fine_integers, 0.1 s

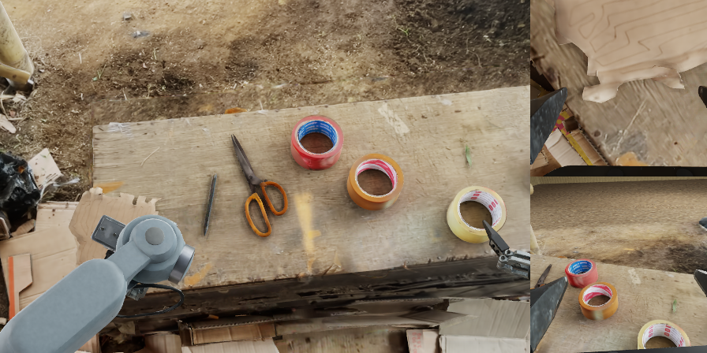R 417 -322 275, 92 26 -28, 27 -96 -1, 101. L 493 251 19, 25 13 -96, 83 -54 14, 101. Camera 112 93 1192, 41 -6 -91, -14 -99 0
41722,-32209,27547,-23602,-3193,-17726,10140,49319,25061,1913,27120,15038,4438,10140

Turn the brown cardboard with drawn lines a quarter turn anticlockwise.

41722,-32209,27547,-23602,-3193,-17726,10140,49161,25317,1755,27263,14821,4340,10140
